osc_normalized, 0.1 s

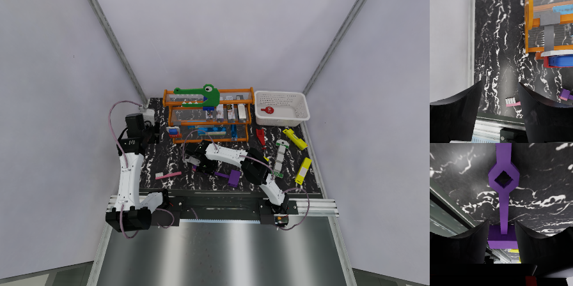R 177 39 58, -3 -4 -100, 97 -26 -2, 44. L 282 358 268, 75 16 -65, 3 -98 -21, 60. Camera -152 17 975, 49 2 -87, 3 -100 -1

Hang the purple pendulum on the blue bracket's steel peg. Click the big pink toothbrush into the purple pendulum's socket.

[-0.002, 0.004, 0.001, 0.002, -0.005, 0.000, -0.03, -0.024, 0.001, -0.040, -0.061, 0.028, 0.091, -0.44]
